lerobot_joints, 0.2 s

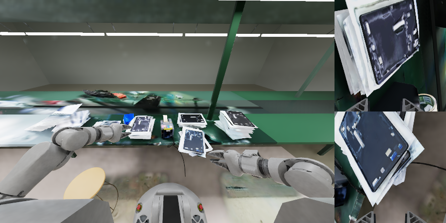R joints -124 -33 34 -145 139 -20 -50, 225 -235 167, 63 37 -68, -59 -34 -73, 29. L joints 99 45 -22 -133 -142 2 51, 388 282 228, 78 -27 -57, 54 -19 82, 29. Base. Camera -119 25 672, 87 0 -50, 0 -100 0
{"right_j1.pos": -124.0, "right_j2.pos": -33.0, "right_j3.pos": 34.1, "right_j4.pos": -144.9, "right_j5.pos": 139.0, "right_j6.pos": -19.9, "right_j7.pos": -50.5, "right_grip.pos": 24, "left_j1.pos": 98.7, "left_j2.pos": 44.7, "left_j3.pos": -22.0, "left_j4.pos": -133.4, "left_j5.pos": -141.6, "left_j6.pos": 1.7, "left_j7.pos": 50.6, "left_grip.pos": 24, "forward.pos": 0.0, "left.pos": 0.0, "turn_left.pos": 0.0}

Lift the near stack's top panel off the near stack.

{"right_j1.pos": -124.0, "right_j2.pos": -33.0, "right_j3.pos": 34.0, "right_j4.pos": -144.8, "right_j5.pos": 138.9, "right_j6.pos": -19.9, "right_j7.pos": -50.5, "right_grip.pos": 25, "left_j1.pos": 98.7, "left_j2.pos": 44.7, "left_j3.pos": -22.0, "left_j4.pos": -133.4, "left_j5.pos": -141.6, "left_j6.pos": 1.7, "left_j7.pos": 50.7, "left_grip.pos": 25, "forward.pos": 10.2, "left.pos": -0.3, "turn_left.pos": 0.0}
